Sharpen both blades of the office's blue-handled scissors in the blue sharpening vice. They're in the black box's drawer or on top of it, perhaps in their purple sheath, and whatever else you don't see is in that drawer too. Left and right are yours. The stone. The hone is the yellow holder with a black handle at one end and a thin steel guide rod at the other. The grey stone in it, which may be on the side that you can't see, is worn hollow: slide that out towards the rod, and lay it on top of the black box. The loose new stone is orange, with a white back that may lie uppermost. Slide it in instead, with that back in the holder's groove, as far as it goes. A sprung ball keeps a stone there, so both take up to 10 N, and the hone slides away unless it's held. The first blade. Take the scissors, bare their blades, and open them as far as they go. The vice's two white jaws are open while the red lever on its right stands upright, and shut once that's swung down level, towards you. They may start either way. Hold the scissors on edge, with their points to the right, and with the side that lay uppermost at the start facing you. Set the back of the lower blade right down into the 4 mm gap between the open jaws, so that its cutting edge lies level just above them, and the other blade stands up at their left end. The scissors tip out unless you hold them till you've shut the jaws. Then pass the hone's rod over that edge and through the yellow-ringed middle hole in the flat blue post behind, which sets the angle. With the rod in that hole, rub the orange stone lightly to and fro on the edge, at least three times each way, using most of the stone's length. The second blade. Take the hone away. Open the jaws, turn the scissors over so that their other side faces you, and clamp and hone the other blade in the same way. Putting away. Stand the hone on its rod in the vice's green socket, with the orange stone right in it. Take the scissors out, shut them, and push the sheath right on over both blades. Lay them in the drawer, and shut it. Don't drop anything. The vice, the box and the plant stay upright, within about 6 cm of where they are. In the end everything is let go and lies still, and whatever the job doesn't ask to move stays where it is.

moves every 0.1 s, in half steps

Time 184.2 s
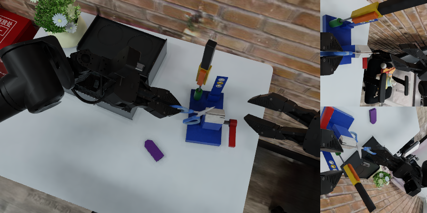C568 R547640308423540550507428569037e602621192 L508655313581557488485500401009e383622277

R520582450558478468500
R511582455553480470500
R508572463548482474500
R503560473541484478500
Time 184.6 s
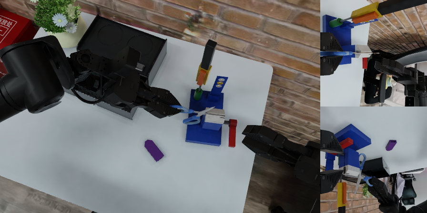C568 R549660297424537553475408529034e595630192 L508655313581557488485500401009e383622277

R502548478538488482500
R491538493533490486492
R477538502529492487492e479520489
R466522517517496494490e498502490
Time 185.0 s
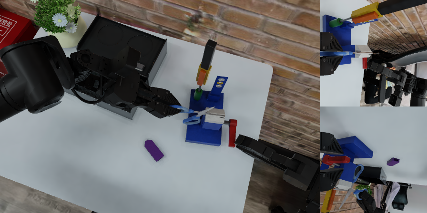C568 R546669296424534556463407506028e588636192 L508655313581557488485500401009e383622277

R462520514503496497493
R476504511490502508494
R490488508480510516500
R500482504468514524495e517484494
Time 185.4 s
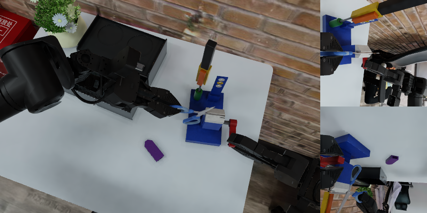C568 R543670298424534555470406518021e588636192 L508655313581557488485500401009e383622277

R498476505460518532500e524478485
R500482504452520532500
R498478507447522536500
R497478510446524539500
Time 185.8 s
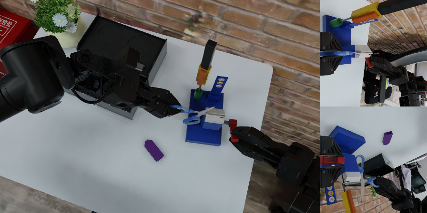C568 R543665300424535556501416554019e592633188 L508655313581557488485500401009e383622277

R498478511447524541500
R497480514447522541500
R495478517448522538500
R495478521448524538500
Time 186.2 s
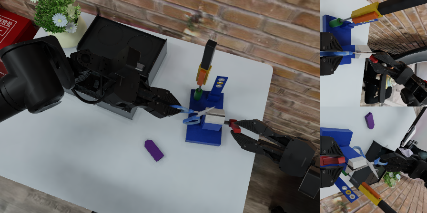C568 R544662304424535555535449579019e595630183 L508655313581557488485500401009e383622277

R496480523449524540500
R500482528450522538500
R503484531452522537500
R504484528465518528500
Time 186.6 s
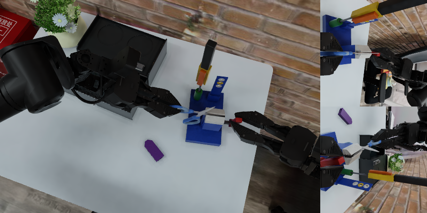C568 R544660308424535554556494583019e596629184 L508655312581557488485500401009e383622277

R505484524478512516500
R517480506490506508506 L500482500
R531476493501502502506 L500464500
R534468477501502497512 L498450501502508499492
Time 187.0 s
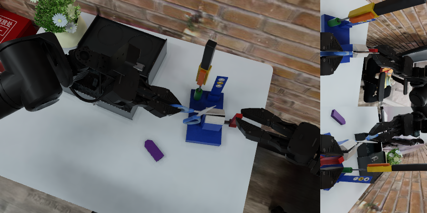C568 R547657308424534555559503581024e598627184 L508651311581557486483499401009e384621279

R528464466498500494509 L496450501502518499493
R491442465495498487506 L489458506502540499493
R457428465491496482500 L487464505501558497493
R433410463492492477500 L490476512502544499493
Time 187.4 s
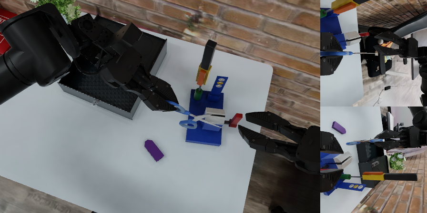C568 R545648301426543552559503581031e603618180 L505644309574557463456499410009e390619285

R432406465491492476500 L494482513502528499493
R435406473494492479500 L498488507502514499493
R440412482498492482500 L503496508e512506504
R451438499500494489500 L501498504e506508500
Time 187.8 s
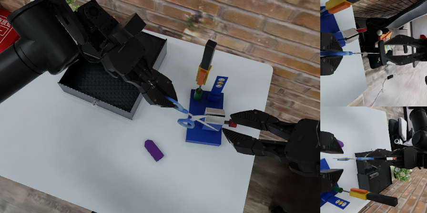C568 R532632295431558544555502583031e607612190 L504642311568557455445500417009e396619289

R462458514504498494500e487514562
R480480509e489514534
R488488502
R499494503
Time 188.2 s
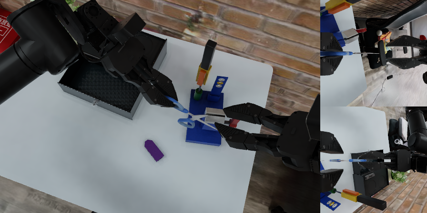C568 R528627296432559544555500584031e605613198 L505642311569557455445500417009e396619289

hold
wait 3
R489508506501500502495
R481518511501500502495
R468532516498500501490
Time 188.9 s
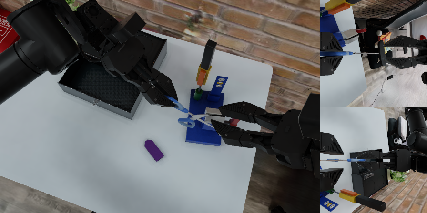C568 R526628298432558545555499584028e604615199 L505641311569557455445500417009e396619289

R460538519498500501492
R463532516498498501491
R471526513498500501494
R484512508500500500480
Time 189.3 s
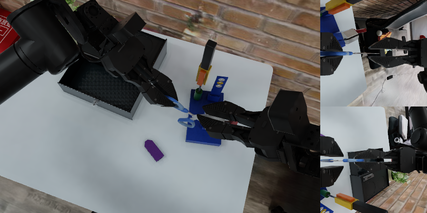C568 R519634301432558545555500583018e600619204 L505641311569557455445500417009e396619289

R493506498500498500482
R500502500500500500490
hold
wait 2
L500500500498500501520
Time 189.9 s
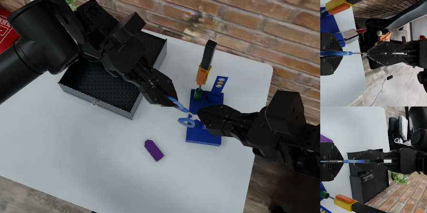C568 R518634301432558545555500584002e600620205 L505641311569557455445500417009e396619289

L500500500498500501520
L500500500500500500517
L500500500500500500507
hold
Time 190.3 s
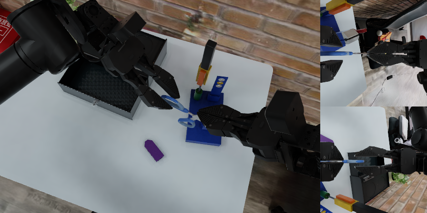C568 R519635301432558545555500583002e600620205 L505642311569557455445500416027e396619289

hold
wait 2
L489492506
L481484511
R499500496509492495499 L468470524
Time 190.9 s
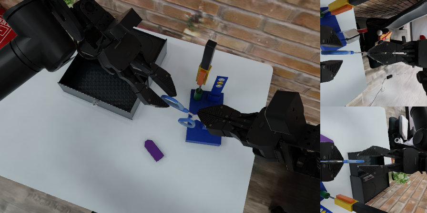C568 R519635301432558545555500583002e600620205 L503640312568557454445499417027e395619289

R498500494517484489499 L460462530
R495506487530472478499 L467474525500500494500
R494508485543462471499 L480488516497500491500
R494512479551452464499 L489500506494498496500
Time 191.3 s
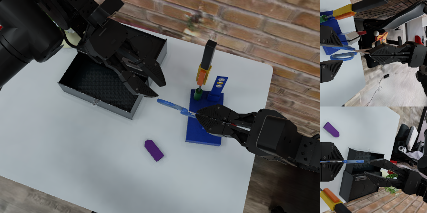C568 R518634301432557546536472589002e604615198 L497635316570554453444500417027e393617289

R496518478557448458499 L497500503
R499522479559448457499
R501522480558448460499
R508520486559446459499
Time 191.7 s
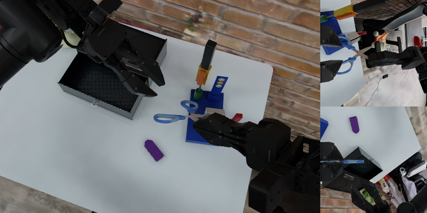C568 R517637297432558545480426565002e607611194 L496635316571553453445499416027e393617288

R512518491563446456499
R511516496567444456499
R510512498567442456499
R514510503567444456499
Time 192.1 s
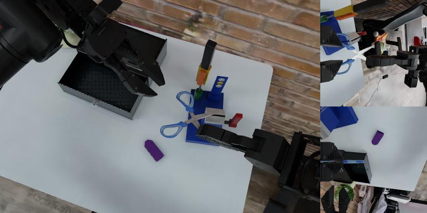C568 R519641294432559544437422506002e606611199 L496635317571553453445499416027e393617288

R514504508570444457499e489508538
R514500510564448459499e487512535
R511496513557452464499
R509492512554456467499 Le494490502
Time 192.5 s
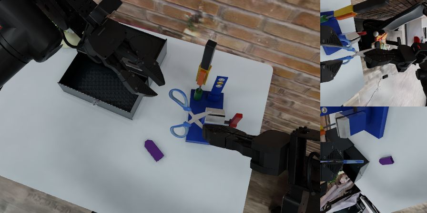C568 R522644296432559544427454449002e604612204 L496635316571553453445499416027e393617288

R506490511552458468499 Le494488502
R504494505548458469499
R504496505545460471499
R503500501532472477499
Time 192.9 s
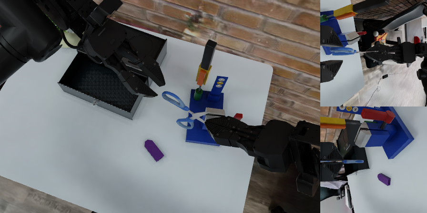C568 R524643298432558545440492420002e606610203 L496635316571553453445499416027e392615289

R499500498520482486499
R499500498511490494499
hold
hold
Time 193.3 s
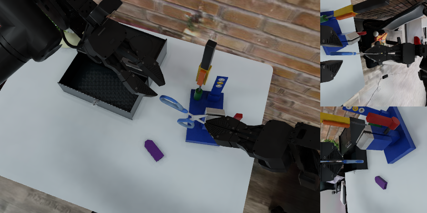C568 R524643298432558544445499416002e607609201 L496635316571553453445499416027e392615289

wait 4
L508508493
L517516487500502500500
L530524476
L538530471
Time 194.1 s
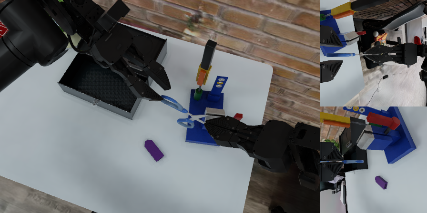C568 R523643298432558544445500416002e607609201 L501638314571553453445500416028e394617289

L531526474498502501493
L522520479499502503493
L513512489501500502474
L506504493500500500477
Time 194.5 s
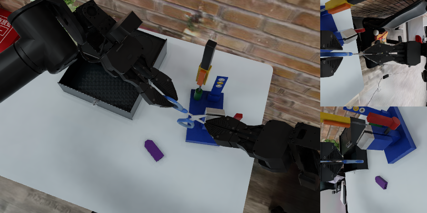C568 R523643298432558544445500416002e607609201 L504641311570553453445499417014e395619289

L501502497500500500487
L500502500500500500493
L500502500500500500493
L500502500500500500493
R498500501500500500521 L500502500
R498500501500500500521 L500502500
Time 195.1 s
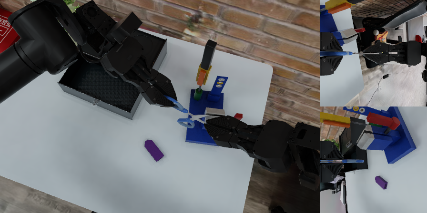C568 R523643298432558544445500416010e607609201 L504642311570553453445499417009e395619289

R500500500500500500516
R501500502500500500506
R503500501
hold
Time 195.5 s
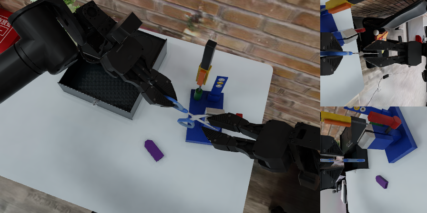C568 R523643298431558544446500416021e607608201 L504642311570553453445499417009e395619289

R503502501
R519490493
R532478484
R554466478493512505500
R564462470485520512500
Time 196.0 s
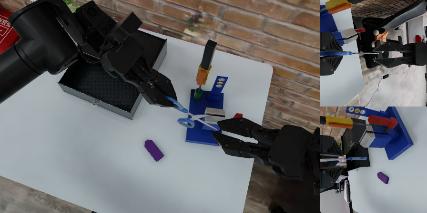C568 R529637293430557544443493418021e609605195 L504642311570553453445499417009e395619288

R559486487467542527500
R544510503451560540500
R536522504442564551500 L504504500500490500492
R536522506442566556500 L507506502501478502492
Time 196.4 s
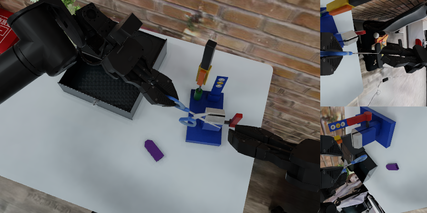C568 R536636292432551553426447457021e610603188 L505642312573553457450499414009e393619287

R541530506439568559505 L508514499501462504492
R539532503437568561505 L515518499502450506492
R538540499436564564505 L510524492502456506492e464516460
R533544492439560567500 L508524493503466503492e479524465
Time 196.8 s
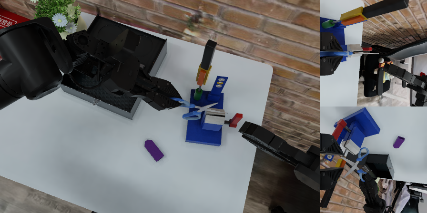C568 R543639295437544564459411520026e610599177 L508647313581557485481500402009e386620281

R531542491440558569500 L506526493500482500492
R528540490441556571500 L502528493
R527538492442554575500 L499518498
R524536491445552578500 L499508498
